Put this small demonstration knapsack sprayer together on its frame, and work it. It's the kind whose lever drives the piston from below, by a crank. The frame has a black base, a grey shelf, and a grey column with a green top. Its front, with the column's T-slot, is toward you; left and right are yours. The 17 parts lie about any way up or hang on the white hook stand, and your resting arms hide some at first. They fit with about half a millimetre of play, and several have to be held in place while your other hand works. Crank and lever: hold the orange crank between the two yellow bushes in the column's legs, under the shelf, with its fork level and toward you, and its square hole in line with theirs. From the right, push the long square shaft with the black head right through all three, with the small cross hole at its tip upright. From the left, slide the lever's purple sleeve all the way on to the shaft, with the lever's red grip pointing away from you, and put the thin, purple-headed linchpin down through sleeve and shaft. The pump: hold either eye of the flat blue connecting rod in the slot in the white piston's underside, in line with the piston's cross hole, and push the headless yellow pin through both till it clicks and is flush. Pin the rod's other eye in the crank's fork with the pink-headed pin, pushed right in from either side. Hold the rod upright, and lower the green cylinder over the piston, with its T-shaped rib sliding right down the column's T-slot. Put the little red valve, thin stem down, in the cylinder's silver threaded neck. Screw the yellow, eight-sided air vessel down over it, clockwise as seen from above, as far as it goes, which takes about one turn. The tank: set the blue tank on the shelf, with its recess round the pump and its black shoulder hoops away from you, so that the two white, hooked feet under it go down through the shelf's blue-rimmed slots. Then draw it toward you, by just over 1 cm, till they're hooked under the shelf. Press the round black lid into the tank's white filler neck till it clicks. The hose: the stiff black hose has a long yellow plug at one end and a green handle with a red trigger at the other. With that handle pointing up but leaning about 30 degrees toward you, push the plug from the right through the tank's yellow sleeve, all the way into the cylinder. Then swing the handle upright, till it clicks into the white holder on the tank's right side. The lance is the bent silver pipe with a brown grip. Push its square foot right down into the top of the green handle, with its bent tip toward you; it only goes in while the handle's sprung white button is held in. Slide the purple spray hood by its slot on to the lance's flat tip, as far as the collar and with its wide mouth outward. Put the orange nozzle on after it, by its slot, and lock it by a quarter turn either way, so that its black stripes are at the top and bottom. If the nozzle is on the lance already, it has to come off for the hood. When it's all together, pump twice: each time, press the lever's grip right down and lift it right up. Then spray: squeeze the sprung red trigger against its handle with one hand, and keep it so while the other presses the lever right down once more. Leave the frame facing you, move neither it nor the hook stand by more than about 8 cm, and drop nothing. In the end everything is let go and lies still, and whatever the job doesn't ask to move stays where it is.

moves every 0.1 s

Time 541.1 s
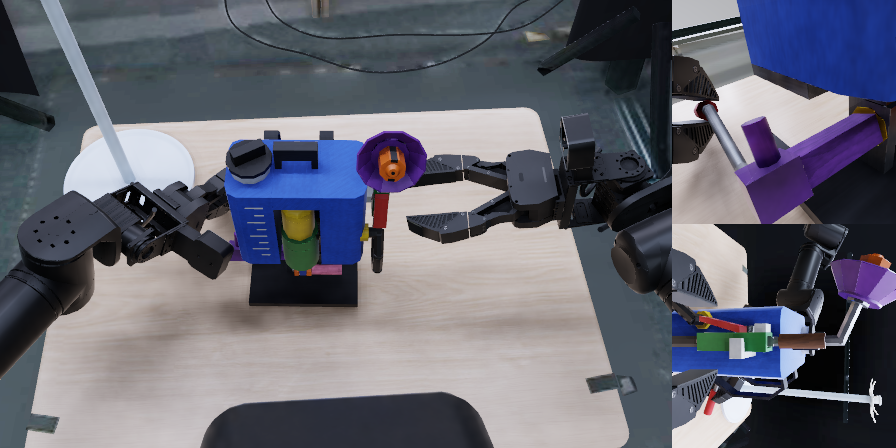C557 R523678371402520500500499600060e610658286 L464716408547549574462586467019e401660288

L500506500495500500490
L500507500494500500490
L500507500493500501490
L500504500496500501490
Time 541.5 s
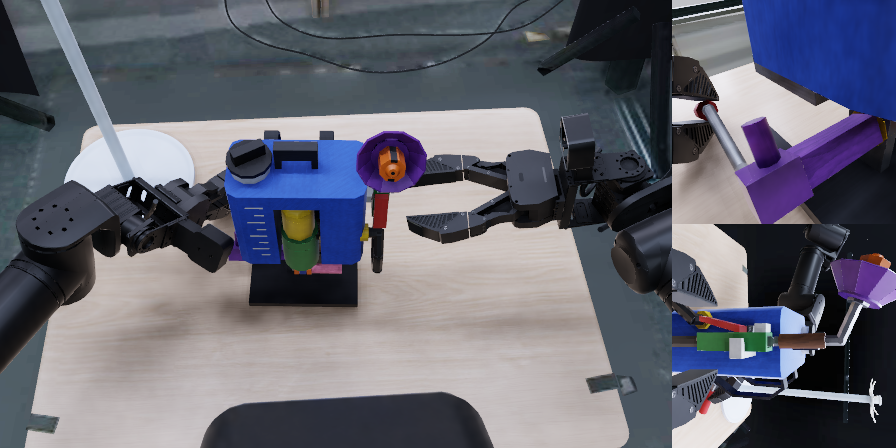C557 R523678371402520500500499600060e610658286 L464718408547554570462584461019e402659290

hold
hold
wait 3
L500497500503500500490
L500492500507500500490
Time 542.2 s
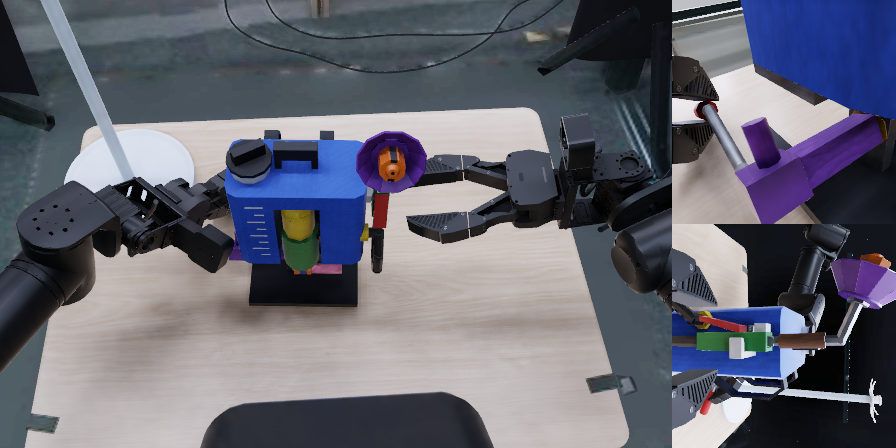C557 R523678371402520500500499600060e610658286 L464718408547553570461584462019e402659290

L500488500510500499490
L500486500512500499490
L499485499513499500490
L499484498514499500490
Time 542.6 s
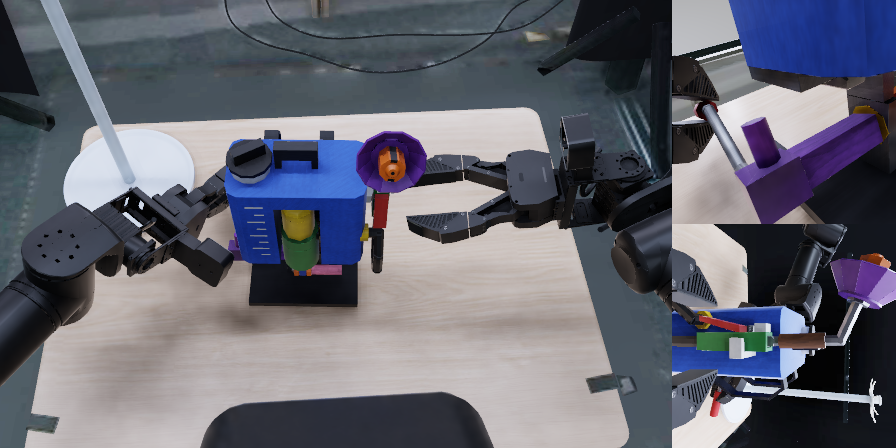C557 R523678371402520500500499600060e610658286 L464711408547538580461590480019e399661285

L500483496515500499490
L500482496516500499490
L499482494516499499490
L499483493516499499490
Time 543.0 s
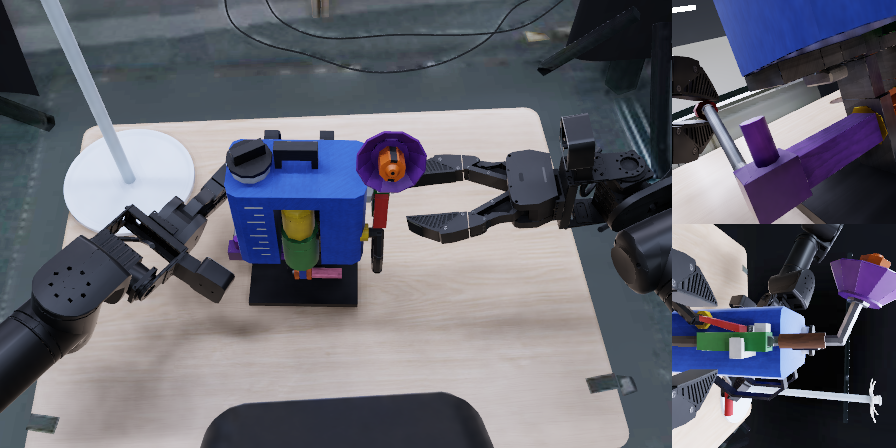C557 R523678371402520500500499600060e610658286 L464704406547518586462593502019e396664279

L499484492516500500490
L499484492515500500490
L499486491514500499490
L499486491514499499490
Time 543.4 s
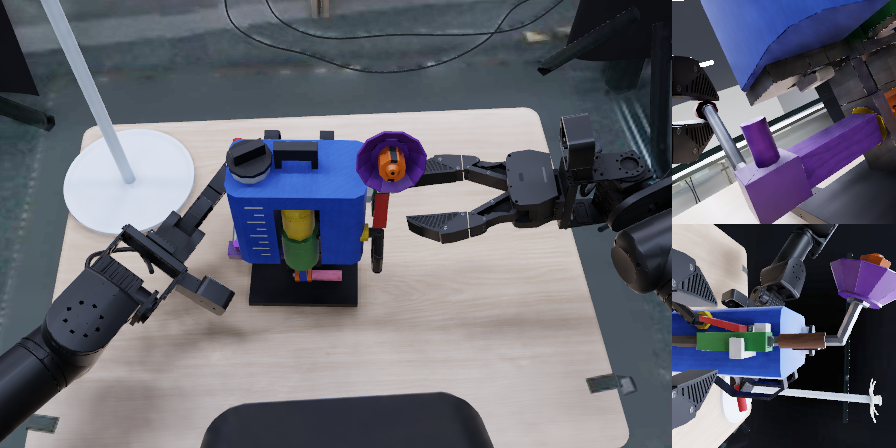C557 R523678371402520500500499600060e610658286 L464697402548498588462590523019e396667275

L499488491513499500490
L499489491512500499490
L499491492511500499490
L499492493510499500490
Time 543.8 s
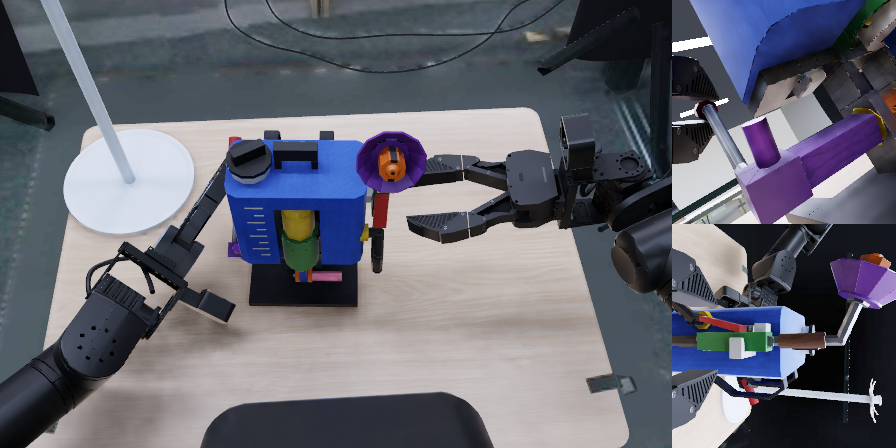C557 R523678371402520500500499600060e610658286 L464693398547482586462584538019e397669272

L499496496505499500490
hold
hold
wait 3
R493501500
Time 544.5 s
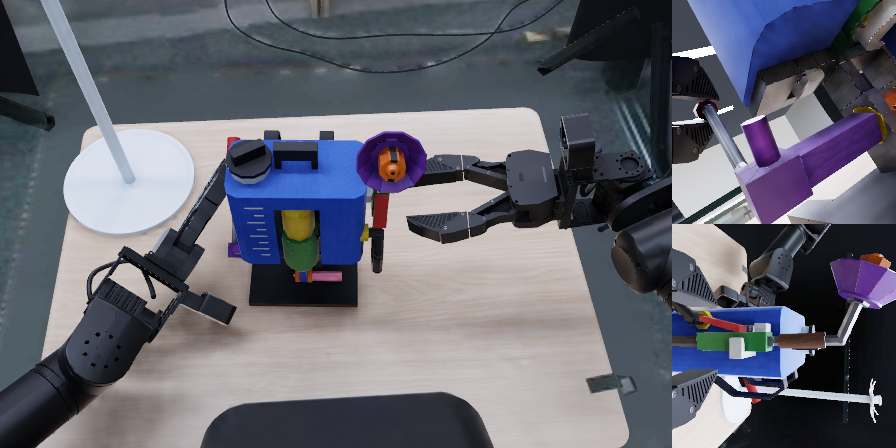C557 R523678371402520500500499600060e610658286 L464692398547480586462583540019e397670272

R488502500
R486503499
R492502499
R493501499
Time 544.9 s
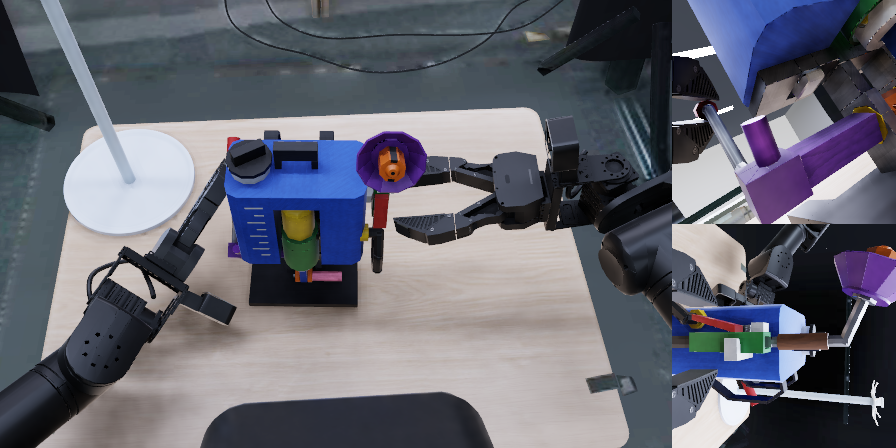C557 R519679371402520500500499600060e608659286 L464692398547480586462583540019e397670272

R493501500
R491501499
R492501500
R492502499
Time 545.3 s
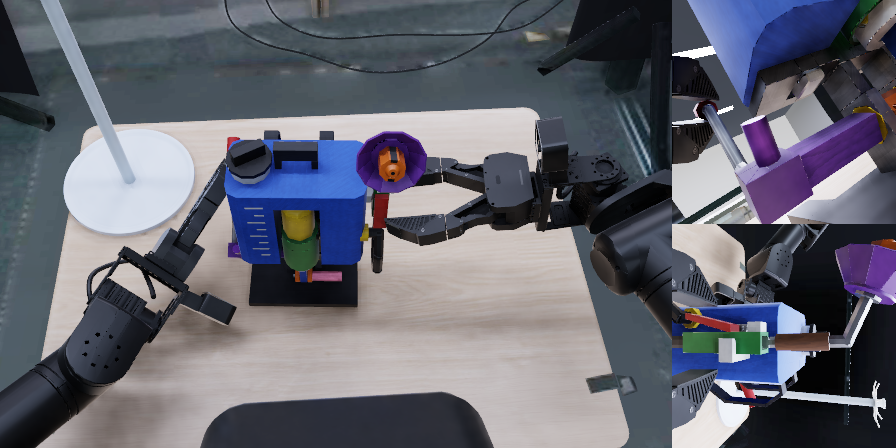C557 R516679371402520500500499600060e608660287 L464692398547480586462583540019e397670272

R493502500
R496501499500500501460
R499500500500500501460
R500500500499500500460
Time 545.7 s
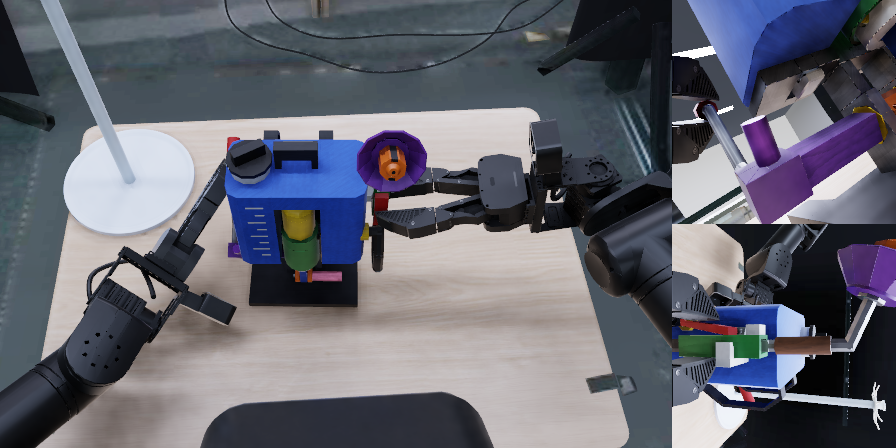C557 R514679371402520500500500600031e607660287 L464692398547480586462583540019e397670272

R500500501499500500465
R500500500500500500472
R500500500500500500472
R500500500500500500472
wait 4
L500504503496500500490
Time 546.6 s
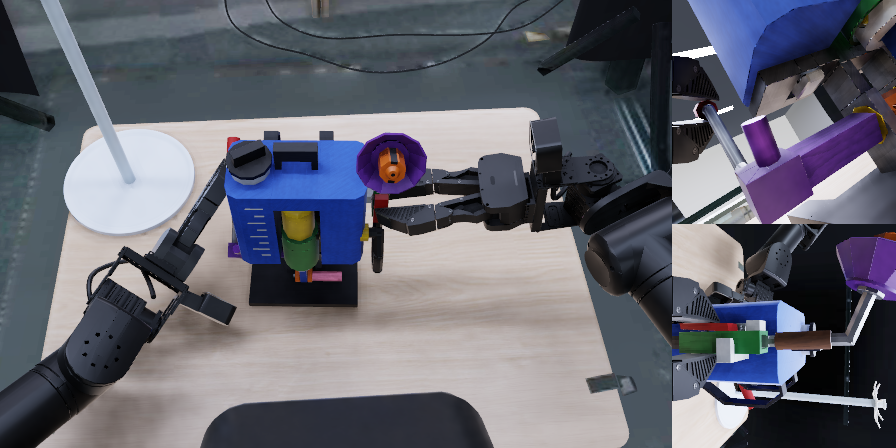C557 R514679371402520500500500600028e607660287 L464692398547480586462584540019e397670272

L500507506492500500490
L501510508489500500490
L501511509488500500490
L501512509487501501490
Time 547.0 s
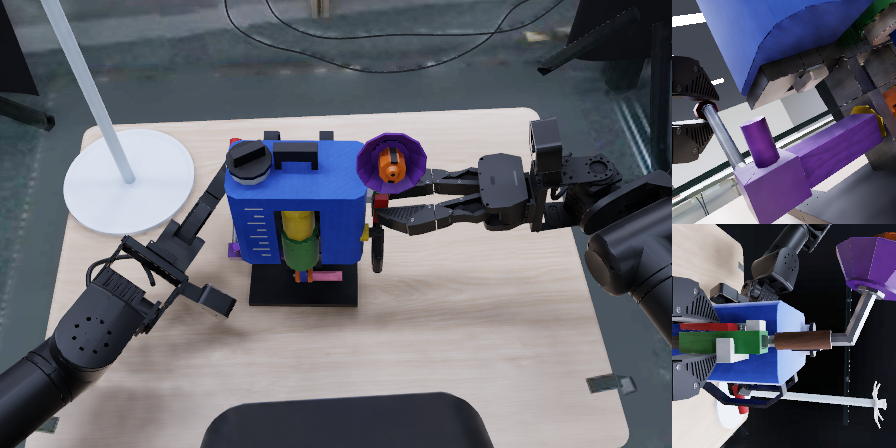C557 R514679371402520500500500600028e607660287 L464696401547494588463589526019e396668274

L500513509485501501490
L500515509484500501490
L500516509484500501490
L500517508484500500490
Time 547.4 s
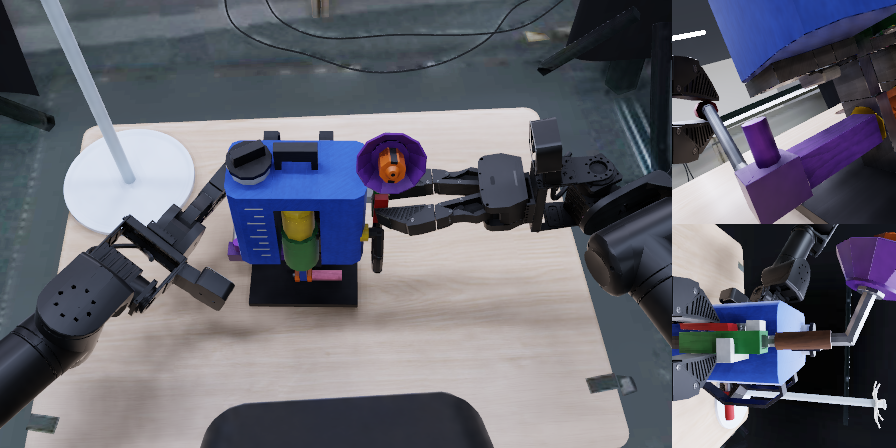C557 R514679371402520500500500600028e607660287 L464703405547514587462592505019e396665277

L500518507483500500490
L500518506483500501490
L501518505484501501490
L501517504484501501490
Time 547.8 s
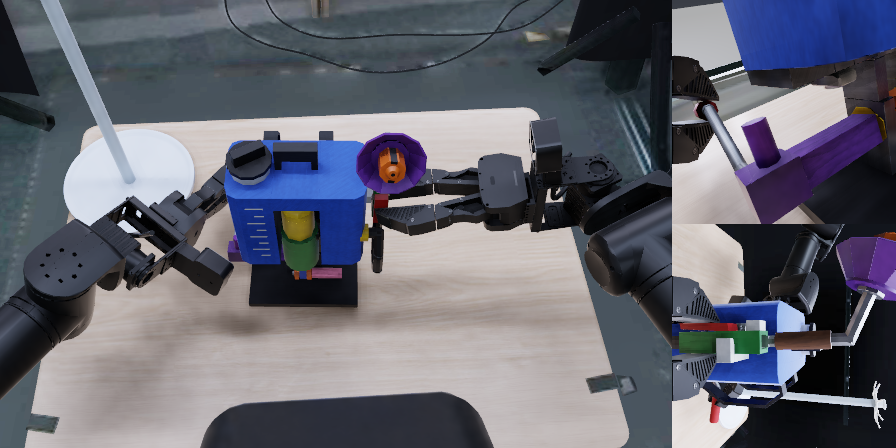C557 R514679371402520500500500600028e607660287 L464709407547532582462592486019e397663282

L500516503486500501490
L500510502491500500490
L500508501493500500490
L500509501492500500490
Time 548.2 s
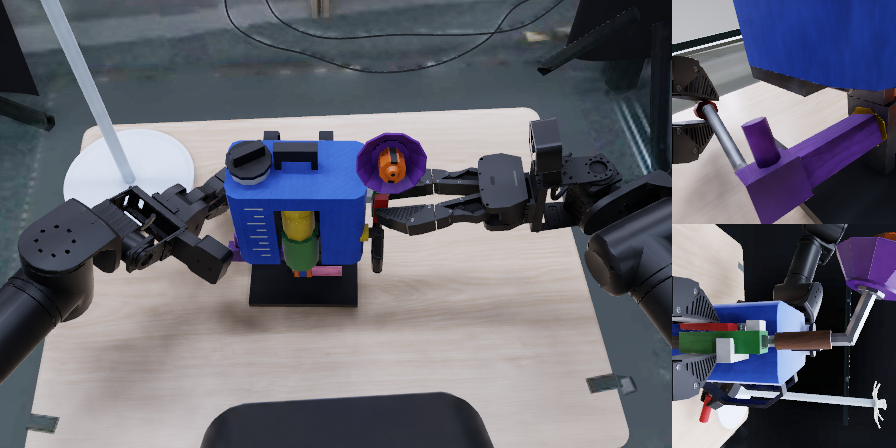C557 R514679371402520500500500600028e607660287 L464714407547545576462588471019e400661286

L500509501492500501490
L500506501495500501490
L500506500495500500490
L500507500494500500490
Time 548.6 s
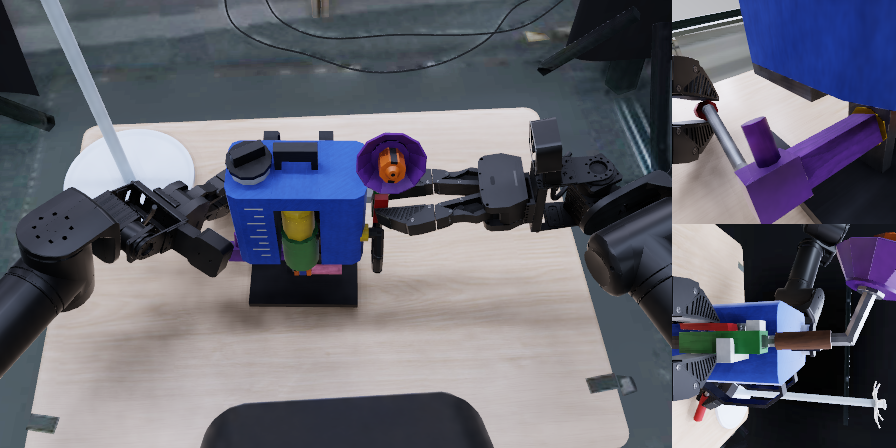C557 R514679371402520500500500600028e607660287 L464717407547551572462585464019e401660289

L500508500493500501490
L500505500496500501490
hold
hold
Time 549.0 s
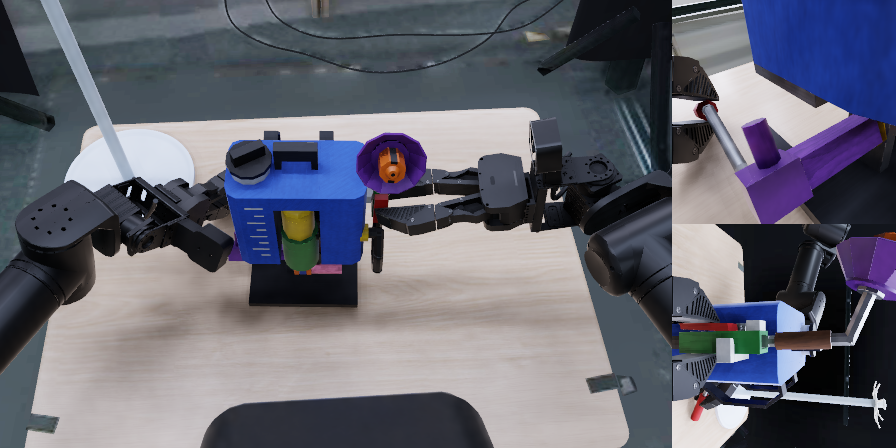C557 R514679371402520500500500600028e607660287 L464718407547554569462584461019e403660290

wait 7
R500500500500500500532 L500502500499500500514
R500500500500500500532 L500502500499500500514
R500500500500500500529 L499502500499500500512
R500500500500500500513 L498499502500499500505
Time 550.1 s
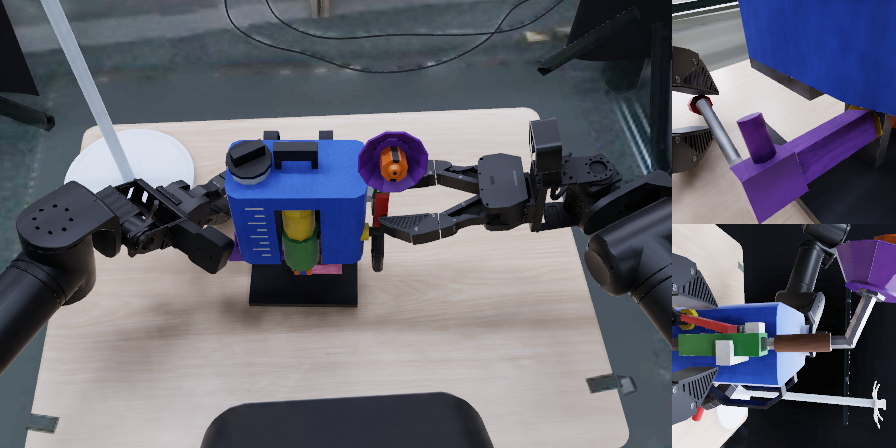C557 R514679371402520500500500600055e607660287 L465719407548555569461583460030e403660290

L498498502
L498498502
L497499502
L496499503
R510498499 L492490496
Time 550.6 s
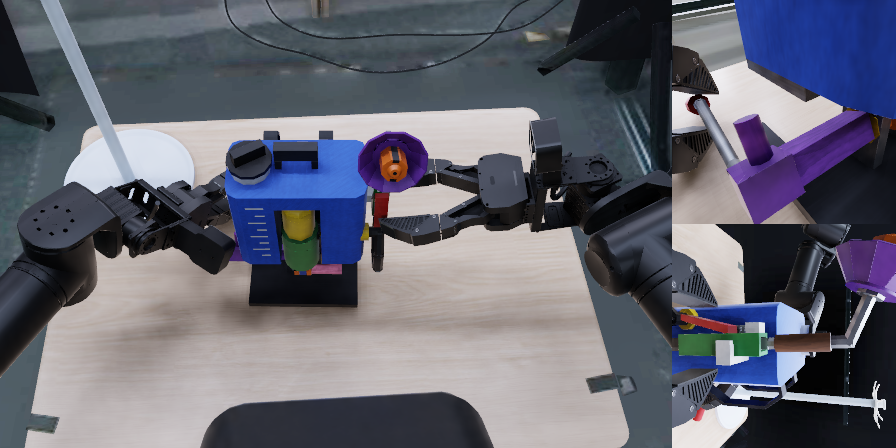C557 R515679371402520500500500600059e607660287 L465719406548555569461583460031e402660290

R520496499 L487480489
R524495500 L486476487
R520497501 L490479489
R516497500 L492483492
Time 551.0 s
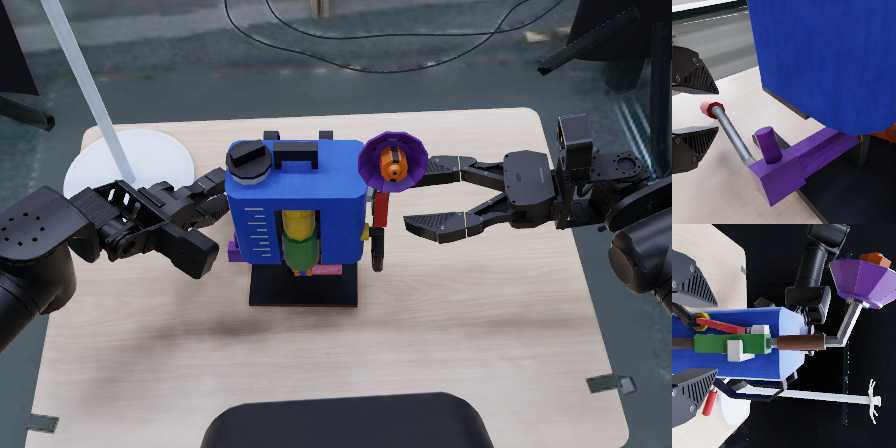C557 R523677371402520500500500600059e610658286 L461711401547555569461583460031e395658284

R509498500 L494490497
R508499500 L495491498
R508499499 L495491497
R508498500 L493490498
